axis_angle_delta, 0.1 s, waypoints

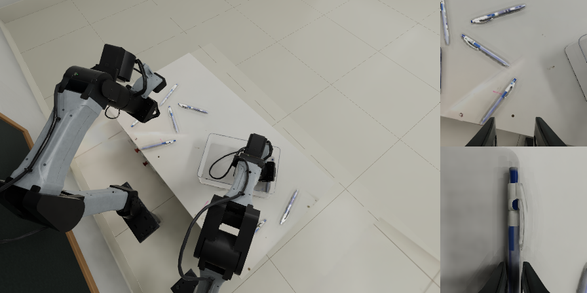R 445 -38 19, 48 -26 -84, 49 -72 50, 13. L 244 312 249, 43 10 -90, 21 -98 -1, 30. Camera 134 -118 809, 29 33 -90, 75 -67 0

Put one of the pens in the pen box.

right position: -0.4 0.3 4.0; rotation: 0.50 -0.87 0.01 4.1; gripper: 1.4
left position: -3.0 2.5 -9.3; rotation: 0.07 0.32 -0.94 23.5; gripper: 3.0
